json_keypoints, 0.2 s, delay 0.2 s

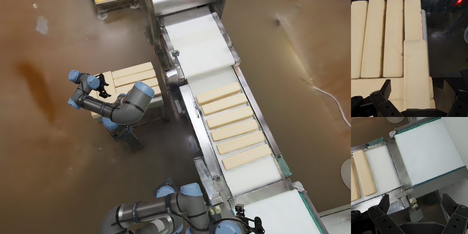R 235 -596 504, 34 -32 -88, -65 -76 2, 88. L 110 540 142, 39 -18 -90, -38 -93 2, 87. Camera 107 -262 1493, 19 24 -95, 78 -62 0
{"right": {"points": [194.2, -557.4, 609.9, 270.3, -554.7, 502.7, 200.3, -636.5, 505.0]}, "left": {"points": [62.9, 561.7, 250.4, 89.8, 490.6, 143.2, 130.1, 589.6, 141.0]}}

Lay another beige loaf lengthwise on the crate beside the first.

{"left": {"points": [177.1, 531.1, 298.7, 200.6, 460.1, 190.6, 245.7, 557.3, 189.7]}}
